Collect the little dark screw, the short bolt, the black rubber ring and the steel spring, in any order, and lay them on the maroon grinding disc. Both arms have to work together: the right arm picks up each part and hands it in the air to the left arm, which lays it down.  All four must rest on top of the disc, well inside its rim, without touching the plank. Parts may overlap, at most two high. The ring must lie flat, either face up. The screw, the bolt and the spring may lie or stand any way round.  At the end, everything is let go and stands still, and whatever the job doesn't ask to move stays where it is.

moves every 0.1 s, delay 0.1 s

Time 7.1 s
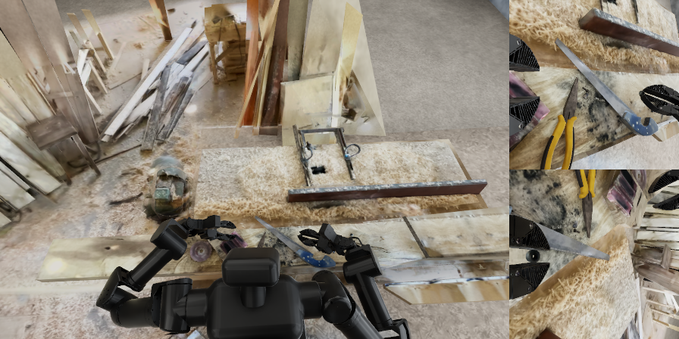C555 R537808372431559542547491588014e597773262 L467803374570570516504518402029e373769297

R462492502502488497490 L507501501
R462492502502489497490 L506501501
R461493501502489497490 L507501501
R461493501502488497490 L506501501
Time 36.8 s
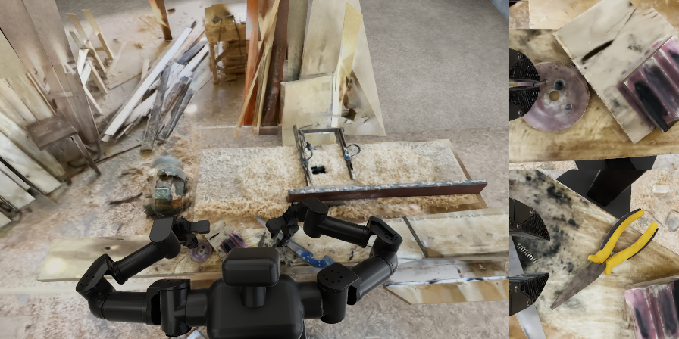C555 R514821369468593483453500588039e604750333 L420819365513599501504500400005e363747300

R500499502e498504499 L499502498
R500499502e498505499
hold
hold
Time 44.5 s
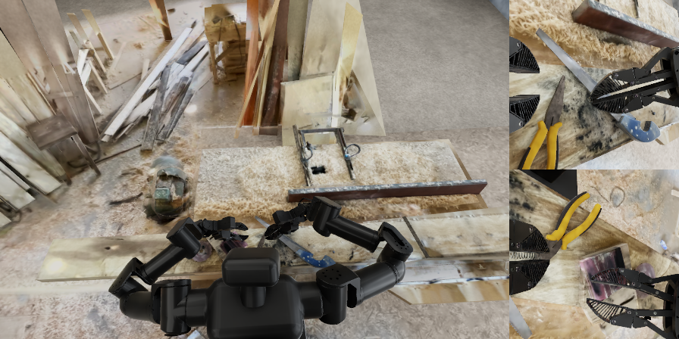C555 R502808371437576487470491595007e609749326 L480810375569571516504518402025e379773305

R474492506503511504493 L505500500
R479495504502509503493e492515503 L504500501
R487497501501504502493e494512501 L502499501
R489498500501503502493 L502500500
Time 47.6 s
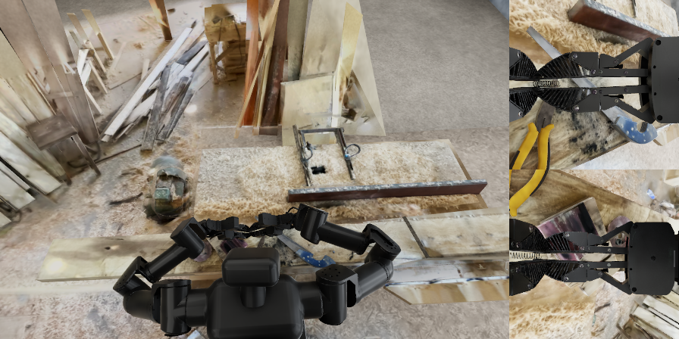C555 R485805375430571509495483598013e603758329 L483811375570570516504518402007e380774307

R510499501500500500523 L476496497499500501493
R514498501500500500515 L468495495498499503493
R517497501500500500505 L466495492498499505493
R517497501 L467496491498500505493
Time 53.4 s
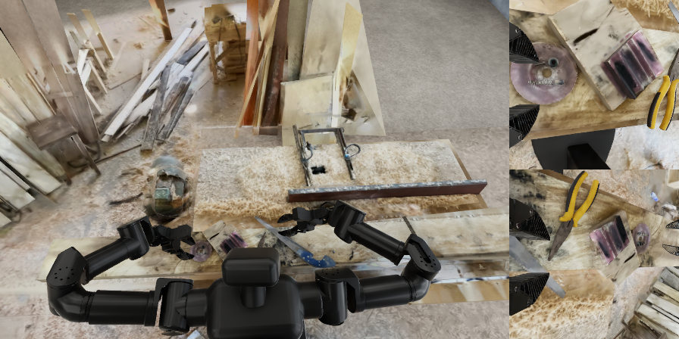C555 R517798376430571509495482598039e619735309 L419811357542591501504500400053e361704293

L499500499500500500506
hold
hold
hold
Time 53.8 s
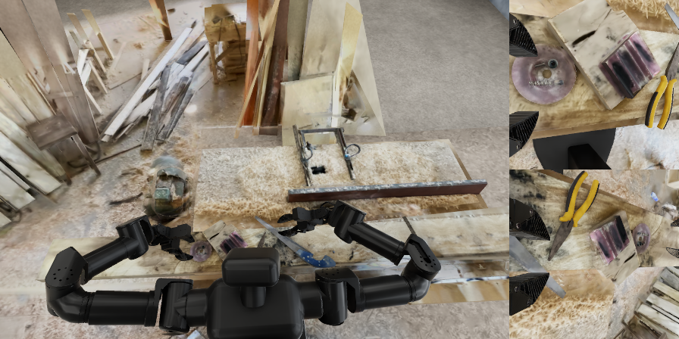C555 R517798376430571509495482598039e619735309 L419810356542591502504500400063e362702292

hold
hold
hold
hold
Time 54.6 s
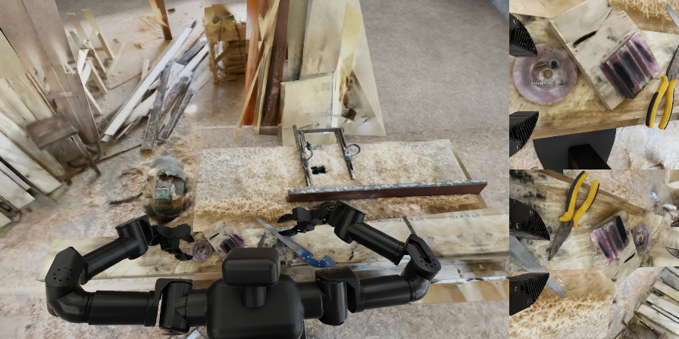C555 R517798376430571509495482598039e619735309 L419810357541591502504500400063e362702292

hold
hold
hold
hold
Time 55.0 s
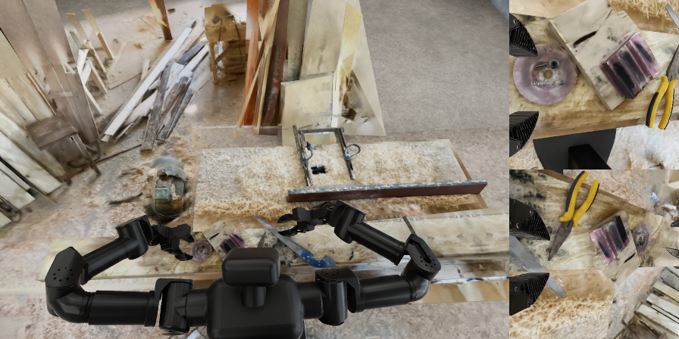C555 R517798376430571509495482598039e619735309 L419810357541591502504500400063e362702292

done
